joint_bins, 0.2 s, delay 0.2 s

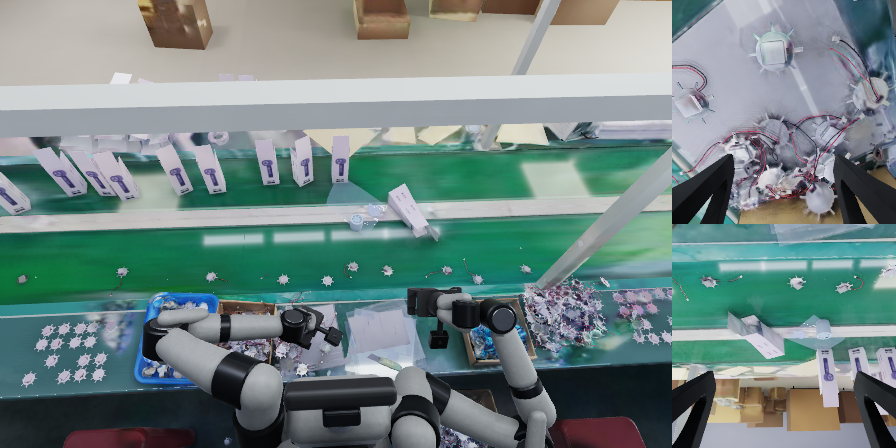R joints 48 76 110 -141 20 -67 -90, 281 -253 311, 57 1 -82, 1 100 2, 89. L joints -64 52 -94 -137 -17 53 -59, 261 76 91, -1 0 -100, -90 44 1, 62. Camera -117 23 1246, 56 -4 -83, -4 -100 2

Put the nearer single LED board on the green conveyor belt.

128 128 128 128 128 128 128 253 133 113 123 143 120 121 129 164
